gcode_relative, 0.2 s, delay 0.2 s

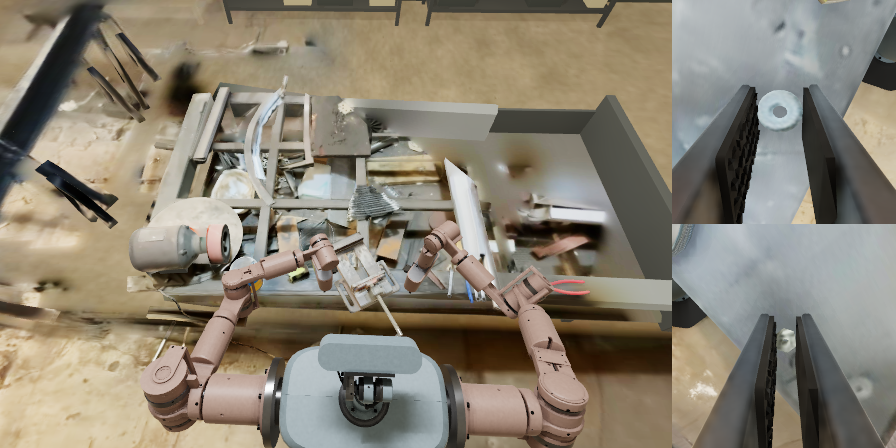R 473 -223 15, 0 1 -100, 81 -58 0, 8. L 473 129 13, 0 1 -100, -94 -33 -1, 19. Camera -89 38 1318, 54 3 -84, 4 -100 -1

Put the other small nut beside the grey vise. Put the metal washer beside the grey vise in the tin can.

T1 G91 G1 X0.2 Y24.5 Z28.0 A1.6 B-1.2 C0.8 S1.2
T2 G91 G1 X-0.6 Y13.9 Z29.6 A-0.3 B-0.1 C-0.1 S11.9
